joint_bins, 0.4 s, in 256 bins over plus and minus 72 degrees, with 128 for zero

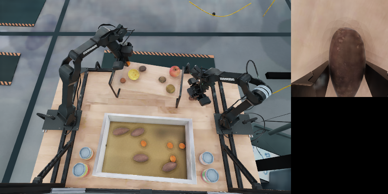R joints -52 89 45 -45 -4 -74, 180 -302 29, -3 8 -100, 93 37 0, 39. L joints 53 120 115 -72 22 58, 318 129 177, -6 -42 -90, 99 -15 1, 25. Camera -321 7 1013, 45 1 -89, 2 -100 0

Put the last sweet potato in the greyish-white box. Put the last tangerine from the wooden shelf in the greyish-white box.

146 110 140 99 129 160 101 113 117 133 110 115 104 56
